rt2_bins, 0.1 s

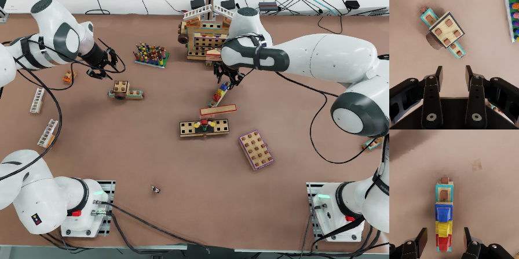R 499 -69 97, -20 10 -98, -52 -86 2, 56. L 482 408 204, -1 -25 -97, 77 -63 15, 37. Camera -49 58 1044, 33 1 -95, 1 -100 -1

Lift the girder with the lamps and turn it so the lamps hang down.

0 128 128 128 128 128 128 94 128 128 128 128 128 128 148
